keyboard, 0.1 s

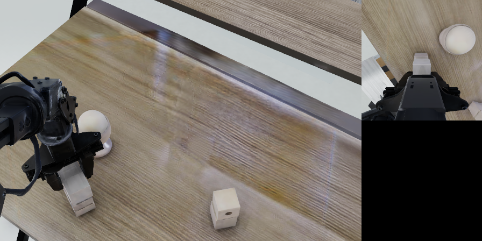R -147 525 305, -1 100 0, 86 1 50, 31. Camera 593, 0 80 60, 100 0 0

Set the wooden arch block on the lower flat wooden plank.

> a1 f3 x31
